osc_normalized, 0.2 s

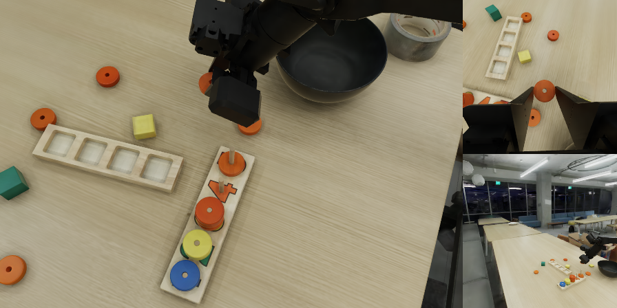R 514 -220 74, 55 -1 -83, -2 -100 0, 33. Camera 456 129 549, 4 -44 -89, -100 -9 -1

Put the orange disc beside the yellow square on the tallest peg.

[-0.024, 0.062, 0.009, -0.003, 0.006, 0.065, 0.38]
